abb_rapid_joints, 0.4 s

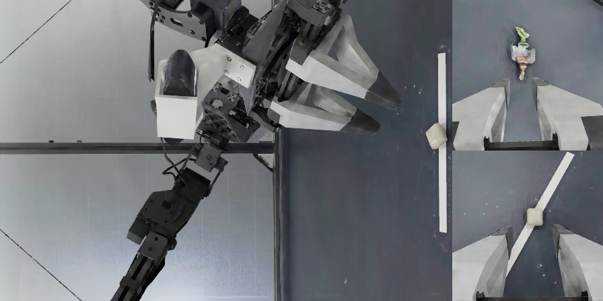R joints -16 15 34 -111 -28 76, 15 -28 54, -32 55 -77, 87 50 0, 31. L joints 39 47 -19 104 -37 -111, 306 -116 72, -10 -86 -50, -87 -16 46, 19. Camera -300 1 232, 99 1 -17, -17 1 -99
T_ROB_R: MoveAbsJ [-15.9,15.1,33.5,-110.8,-27.9,76.0], vmax, fine, tool0;
T_ROB_R: g_MoveTo 31.2;
T_ROB_L: MoveAbsJ [39.0,46.5,-19.1,104.0,-37.4,-111.1], vmax, fine, tool0;
T_ROB_L: g_MoveTo 18.6;

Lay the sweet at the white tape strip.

T_ROB_R: MoveAbsJ [-19.2,8.8,36.2,-117.5,-31.0,81.1], vmax, fine, tool0;
T_ROB_R: g_MoveTo 31.6;
T_ROB_L: g_MoveTo 19.8;
